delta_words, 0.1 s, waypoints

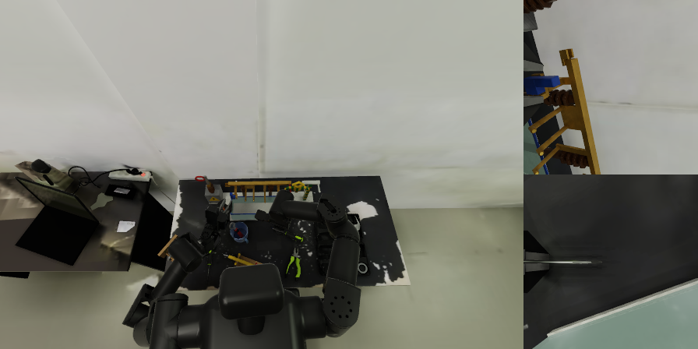R 106 1283 332, 13 99 -5, 38 0 93, 3. L -160 1047 401, 29 35 89, 95 0 -31, 25. Camera 1300, 0 89 47, 100 0 0

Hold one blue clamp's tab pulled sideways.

R right 0 tipaway 0 close 3 L right 3 down 5 away 16 tipaway 0 open 1
